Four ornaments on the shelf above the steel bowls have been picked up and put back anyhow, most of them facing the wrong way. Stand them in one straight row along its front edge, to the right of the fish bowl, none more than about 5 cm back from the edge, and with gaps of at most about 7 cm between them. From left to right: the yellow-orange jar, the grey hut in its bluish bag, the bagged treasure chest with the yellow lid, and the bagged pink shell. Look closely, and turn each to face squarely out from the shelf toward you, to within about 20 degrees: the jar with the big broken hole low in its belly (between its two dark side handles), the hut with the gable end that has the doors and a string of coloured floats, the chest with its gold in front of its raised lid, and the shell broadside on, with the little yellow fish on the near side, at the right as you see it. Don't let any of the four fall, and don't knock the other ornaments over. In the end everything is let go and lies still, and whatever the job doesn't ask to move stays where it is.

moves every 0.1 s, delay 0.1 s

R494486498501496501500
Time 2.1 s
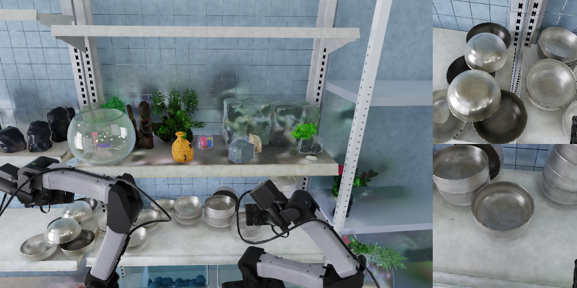C522 R541650466488553584599500515094 L373632461488555583599496516094

R487471496501492502500
R477449493503486504500
R469434492505482505500
R459427492507478505500
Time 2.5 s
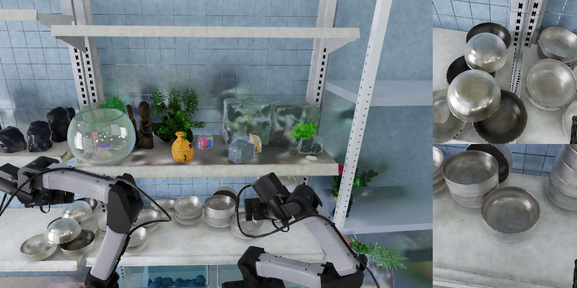C522 R537639464480553582598502522094 L373632461488555583599496516094

R452426493508474505500
R443429499508472504500
R437431504508470504500
R432437513508471504500
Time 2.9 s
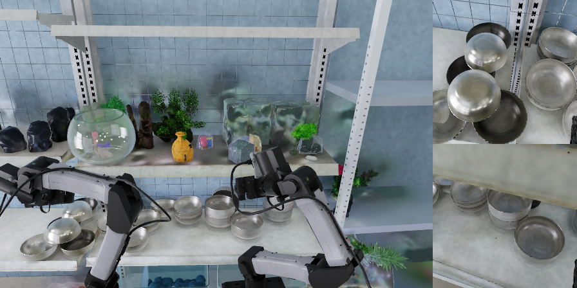C522 R524619464463550578591503541094 L373632461488555583599496516094

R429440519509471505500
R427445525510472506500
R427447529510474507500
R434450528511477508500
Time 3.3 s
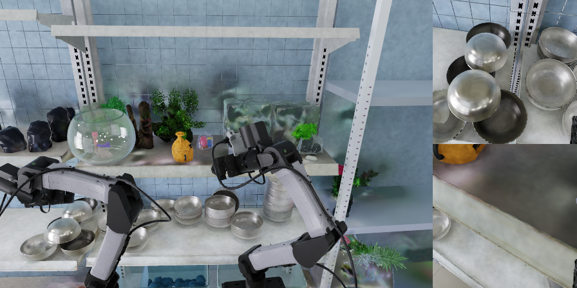C522 R503607472445549568579503562094 L373632461488555583599496516094

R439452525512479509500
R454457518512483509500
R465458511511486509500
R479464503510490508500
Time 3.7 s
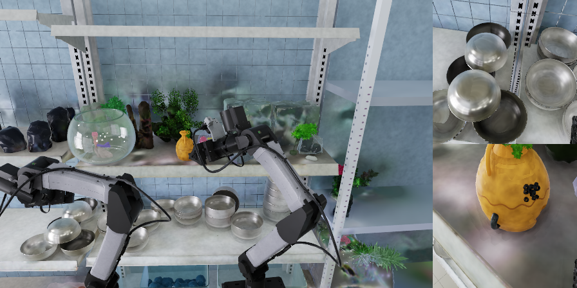C522 R486601481434547558567503574094 L373632461488555583599496516094

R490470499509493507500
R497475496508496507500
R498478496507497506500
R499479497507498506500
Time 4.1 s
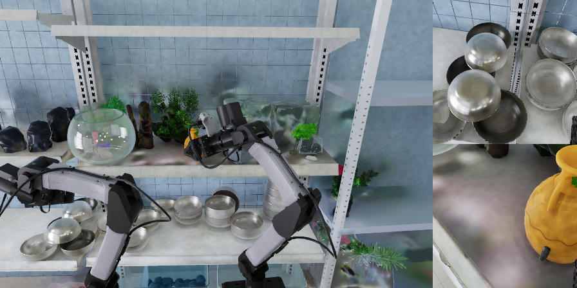C522 R484599482431545557565502576094 L373632461488555583599496516094

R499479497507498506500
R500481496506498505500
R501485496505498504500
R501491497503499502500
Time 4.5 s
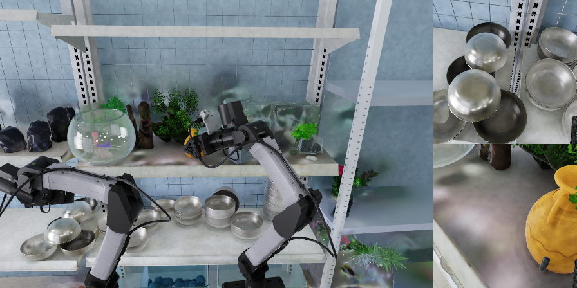C522 R483594481428539558563501578094 L373632461488555583599496516094

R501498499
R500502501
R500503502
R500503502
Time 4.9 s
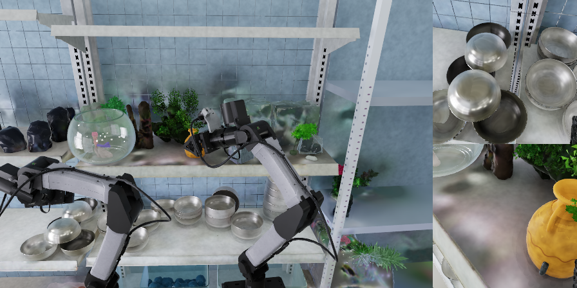C522 R484593481427537558563500578094 L373632461488555583599496516094

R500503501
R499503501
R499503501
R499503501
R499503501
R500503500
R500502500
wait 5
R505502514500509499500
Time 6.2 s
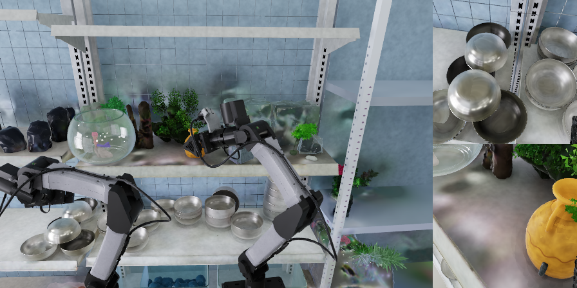C522 R483593481428537558563500578094 L373632461488555583599496516094

R510501527502518499500
R509499540503525500500
R507495549504529502500
R502495555505532503500
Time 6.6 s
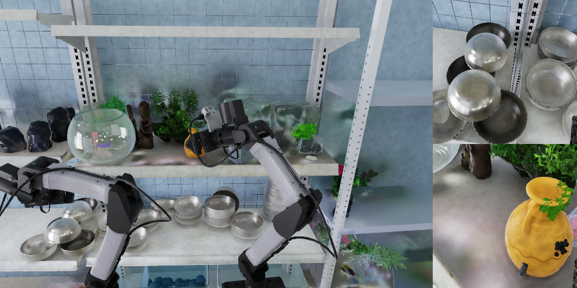C522 R485593488438538569574498567094 L373632461488555583599496516094

R501495556506534505500
R501498548507534506500
R504500541508534507500
R504509529507530507500
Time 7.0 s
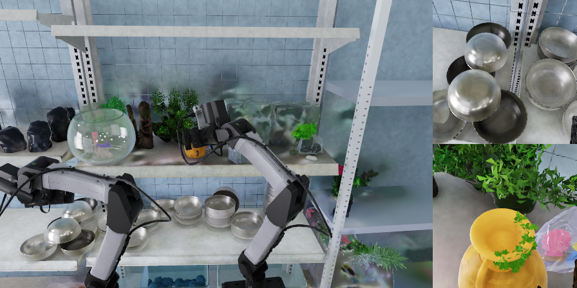C522 R482596503460536584589496545094 L373632461488555583599496516094

R503517522505526506500
R502523514503519505500
R500522509502513504500
R499518506502508504500
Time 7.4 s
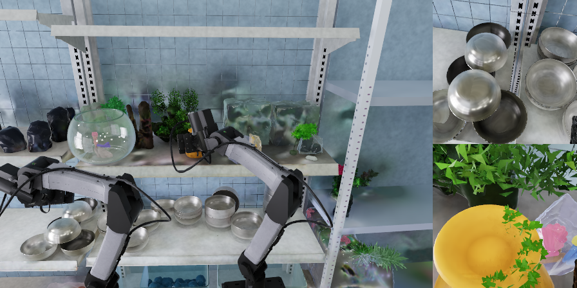C522 R481604507474534590596496529094 L373632461488555583599496516094

R499513502501505504500
R501504501502504504495
R503498500503503504495
R504497500503503504490
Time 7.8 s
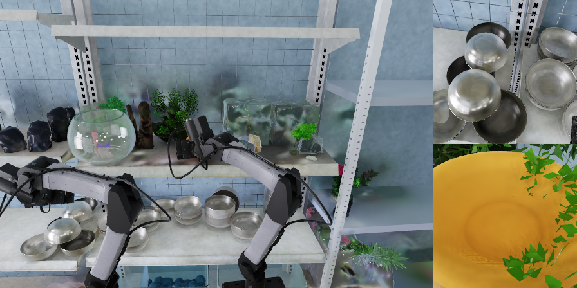C522 R480608508475535590596497528090 L373632461488555583599496516094

R504498499502503503490
R505497499502503503491
R505497499502503503500
R504497499502502502500
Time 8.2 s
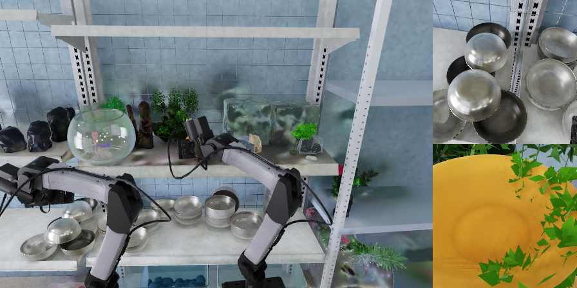C522 R480608508476534591596498526079 L373632461488555583599496516094

R503498499
hold
hold
R500502500499501500495
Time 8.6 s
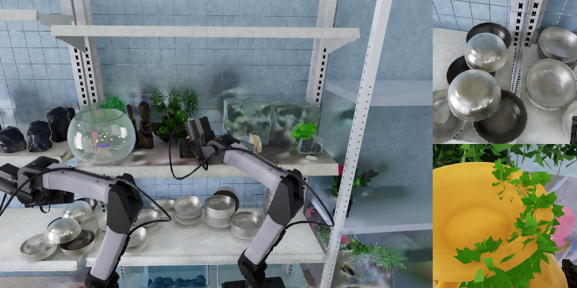C522 R481607508477532592597499525079 L373632461488555583599496516094

R499501500499500500495
R499501500499500499490
R500501500500500499490
R500501500500500499495
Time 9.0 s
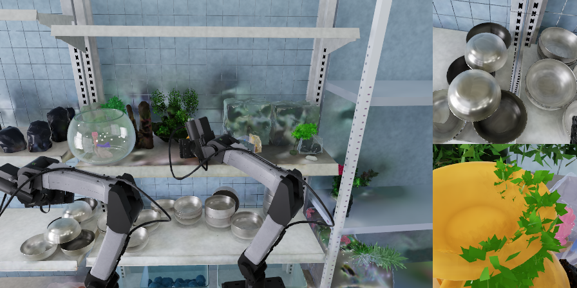C522 R481607508477532592597500525075 L373632461488555583599496516094

R500501500500500499495
R500501500500500499495
R500501500500500499505
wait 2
R502496501500501499500
R504490502500503498500
R504481500501506498500
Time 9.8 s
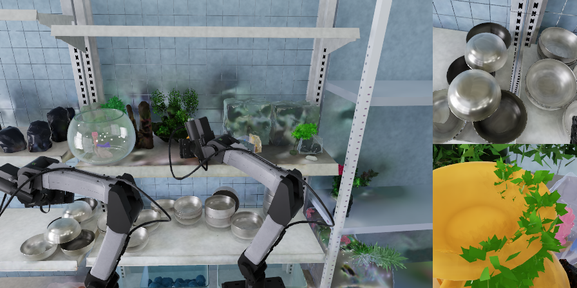C522 R481607508478532592597499524075 L373632461488555583599496516094

R503472497501508498500
R493470491502512500500
R487473488502516500500
R475486488501519500500
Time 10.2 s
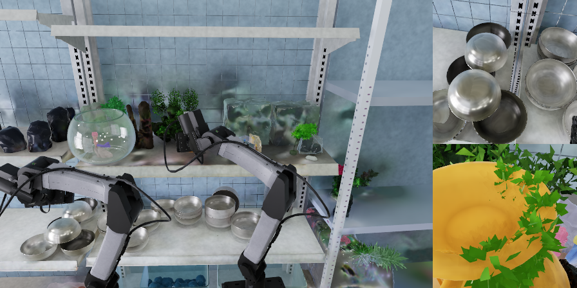C522 R476598505484530594598498518075 L373632461488555583599496516094

R470496491501522499500
R472508494501521499500
R477514495501519499500
R490521497500514499500
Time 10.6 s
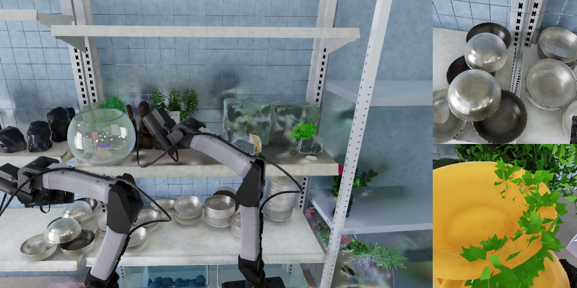C522 R460599502497531595600498504075 L373632461488555583599496516094

R499522497499510500500
R507518498499507500500
R507516499500505499500
R506513500500503498500
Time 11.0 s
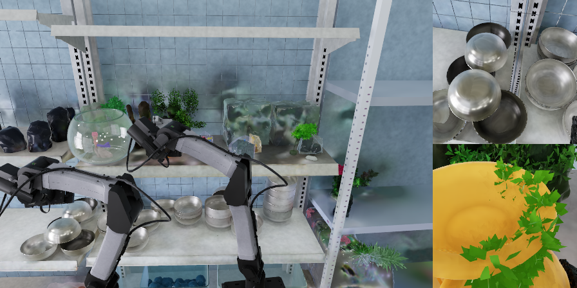C522 R458605501502533595600500498075 L373632461488555583599496516094

R507508500501503498500
R507501500
R507501499
R507501499
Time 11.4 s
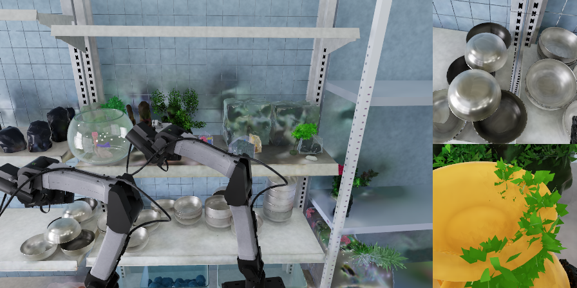C522 R458607501504532595600499496075 L373632461488555583599496516094

R507501499
R507501499
R507501499
R506501499
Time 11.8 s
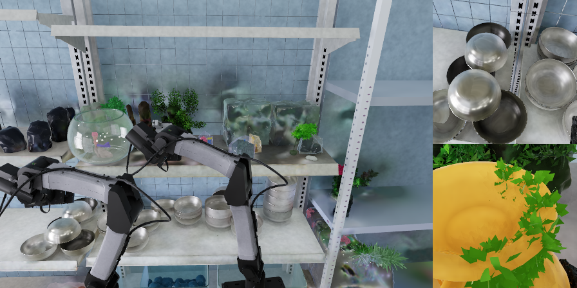C522 R458607501504531595600500496075 L373632461488555583599496516094

R505501500
R505501500
R504501500
R503501500
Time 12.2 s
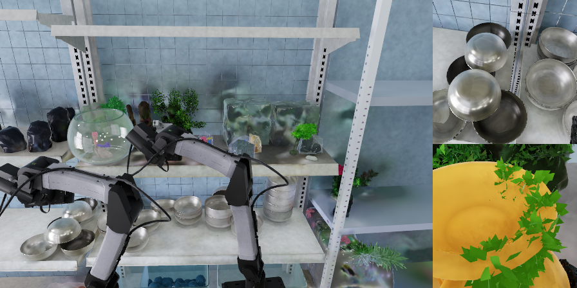C522 R459607501505531595600500495075 L373632461488555583599496516094

R502501500
hold
hold
hold
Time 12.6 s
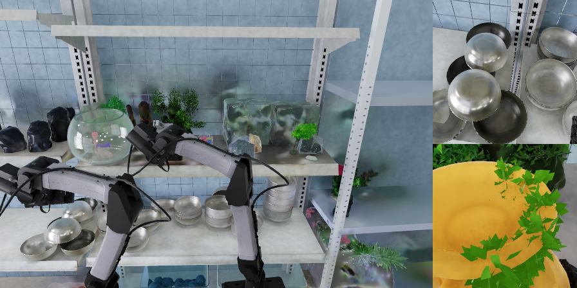C522 R459607501505531595600499495075 L373632461488555583599496516094

hold
hold
R500500500499499500520
R500500500499499500520
R499500500500499501513
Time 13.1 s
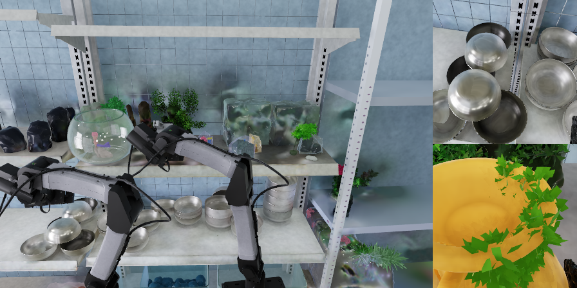C522 R460607501506532595600497495093 L373632461488555583599496516094

R498499500
R498499500
R497497501
R496491500502500503500
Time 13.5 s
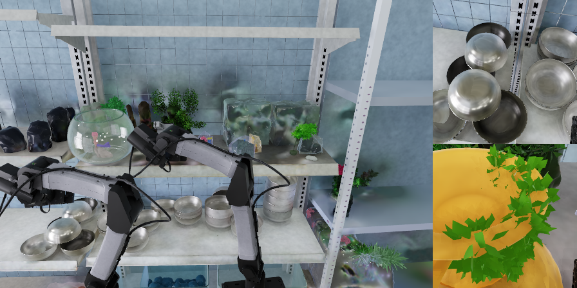C522 R461607501506532595600496495093 L373632461488555583599496516094

R497486500503500502500
R494480498501498502500
R491477497499495502500
R488477499495489500500
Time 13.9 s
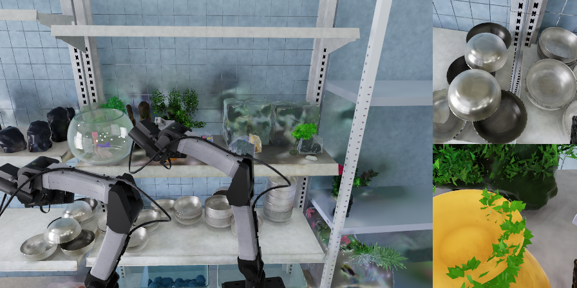C522 R461599501503529596600504496093 L373632461488555583599496516094

R485485501491483495500
R483490504488476493500
R484492506488472492500
R485494505490469491500
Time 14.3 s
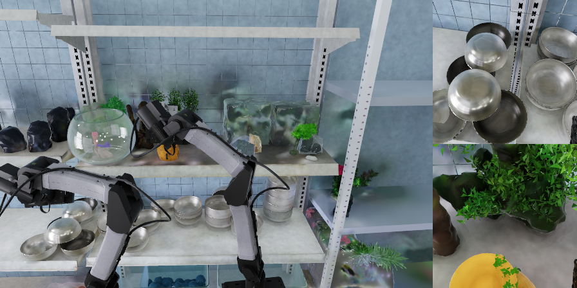C522 R460590501486535593599507513093 L373632461488555583599496516094

R484493501492467492500
R484492495495465493500
R487487490497464496500
R490488486498464498500
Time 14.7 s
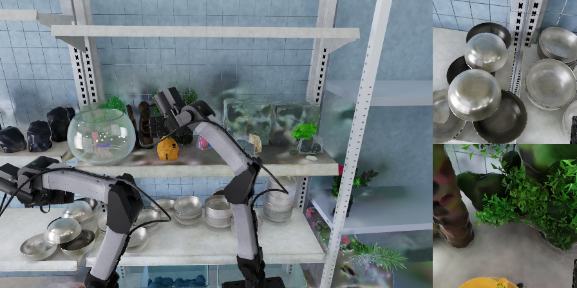C522 R459588503464543583592501539093 L373632461488555583599496516094

R491486482499463500500
R492489479499463502500
R491494477498463501500
R490501476497463501500
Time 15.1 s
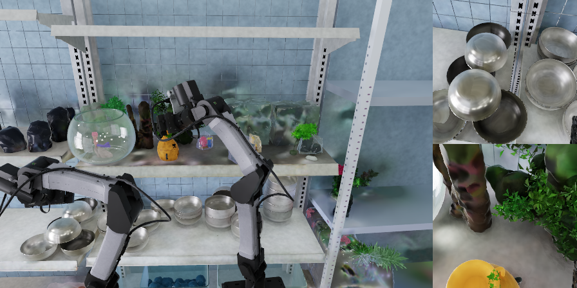C522 R462585500443546568577501563093 L373632461488555583599496516094

R490504476497462501500
R495509476497462501500
R500508476498462502500
R505508476499463503500
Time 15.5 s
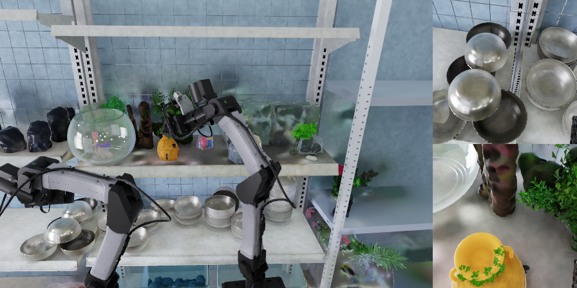C522 R464588497427549548557503582093 L373632461488555583599496516094

R507507477501463505500
R507509479501466505500
R507510481502469505500
R505510485502476503500
